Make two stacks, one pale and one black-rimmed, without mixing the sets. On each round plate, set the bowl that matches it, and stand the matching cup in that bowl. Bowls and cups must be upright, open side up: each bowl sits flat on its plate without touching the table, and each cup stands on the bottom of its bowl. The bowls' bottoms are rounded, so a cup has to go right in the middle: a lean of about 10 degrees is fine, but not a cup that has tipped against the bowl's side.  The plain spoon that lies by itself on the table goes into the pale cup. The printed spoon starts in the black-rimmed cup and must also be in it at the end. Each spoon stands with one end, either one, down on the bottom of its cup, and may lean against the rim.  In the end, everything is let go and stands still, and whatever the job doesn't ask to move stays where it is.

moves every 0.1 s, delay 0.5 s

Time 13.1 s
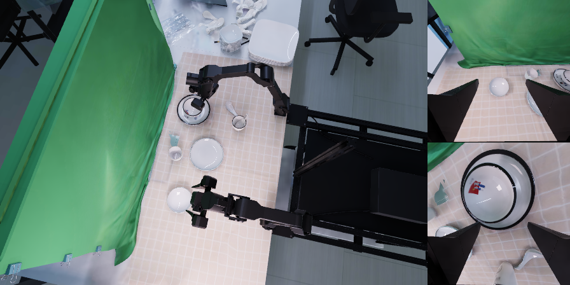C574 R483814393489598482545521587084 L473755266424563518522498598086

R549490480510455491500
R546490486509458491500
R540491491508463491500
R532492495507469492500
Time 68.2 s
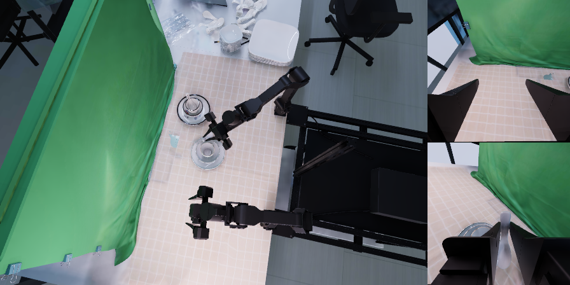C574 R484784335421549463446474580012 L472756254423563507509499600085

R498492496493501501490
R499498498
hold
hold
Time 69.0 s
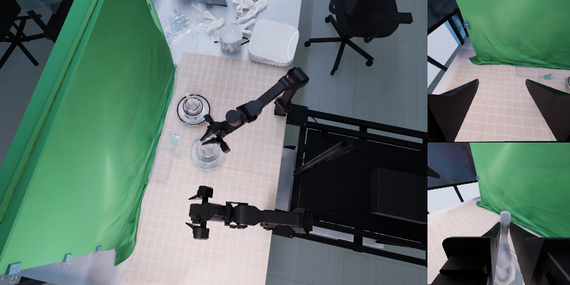C574 R482772327417531454452502588012 L472756254423563507509499600085

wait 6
R500506500
R500512501
R500516500
R500516500
R500516500
R500513500
R500513500
R500514500
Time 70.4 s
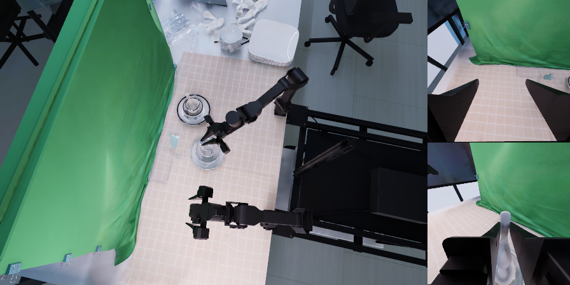C574 R482775327417531454452502588012 L472756254423563507509499600085

R500516500
R500516500
R500516500
R501513500
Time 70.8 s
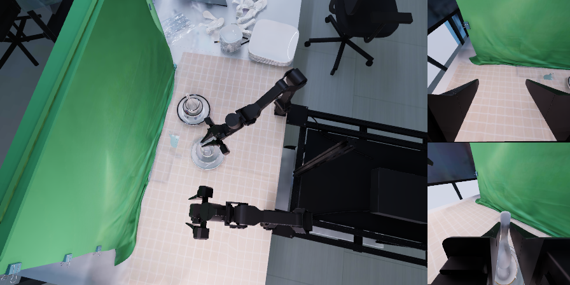C574 R482780327417531454452502588012 L472756254423563507509499600085

R501512500
R500514500
R500516500
R500516500
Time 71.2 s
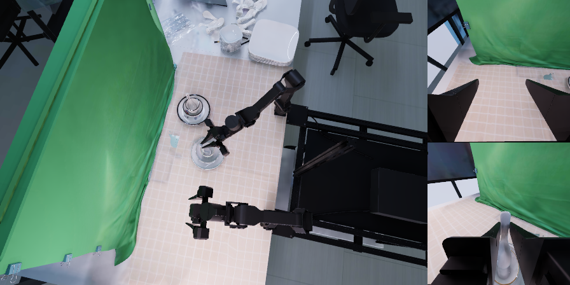C574 R482786327417531454452502588012 L472756254423563507509499600085

R500516500
R500513500
R500510500
R500508500
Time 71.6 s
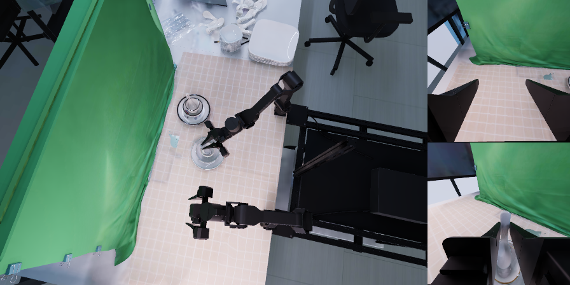C574 R482791327417531454452502588012 L472756254423563507509499600085

R500507500
R500506500
R501504500
R500503500
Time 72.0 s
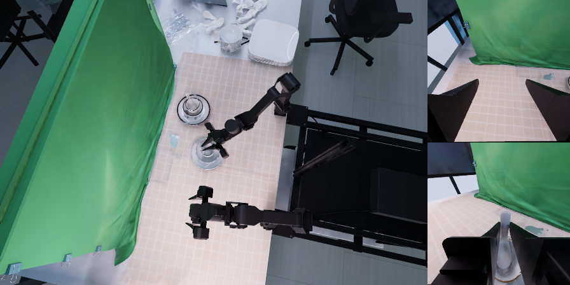C574 R482796327417531454452502588012 L472756254423563507509499600085

R500503501
hold
R500501500501500499522
R500500500500500500522
